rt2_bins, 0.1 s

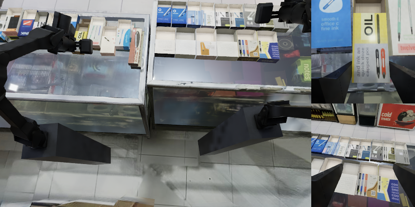R 353 -469 256, 73 1 -68, 0 -100 -1, 86. L 409 316 44, 45 -8 -89, -16 -99 0, 56. Camera -159 -5 833, 32 -2 -95, -8 -100 -1

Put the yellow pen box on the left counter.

0 128 128 128 128 128 128 0 129 128 128 128 128 128 99
